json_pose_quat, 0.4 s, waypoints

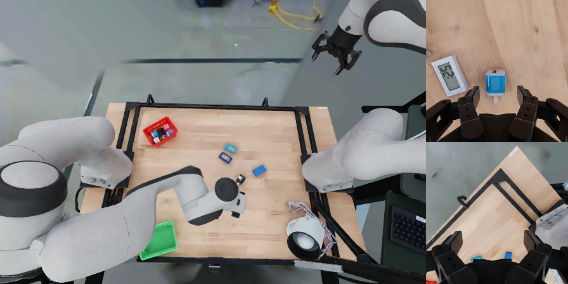R 296 -375 397, 0 0 -100, -70 -71 0, 85. L -146 -7 43, 1 3 -100, -96 29 0, 54. Camera -258 30 930, 41 -1 -91, 2 -100 2
{"right": {"position": [0.296, -0.375, 0.397], "rotation": [0.000, 0.925, -0.381, 0.001], "gripper": 0.085}, "left": {"position": [-0.146, -0.007, 0.043], "rotation": [0.011, -0.596, 0.803, 0.009], "gripper": 0.054}}

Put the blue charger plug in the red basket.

{"right": {"position": [0.296, -0.375, 0.398]}, "left": {"position": [-0.143, -0.015, 0.028], "rotation": [0.003, -0.588, 0.809, 0.000]}}
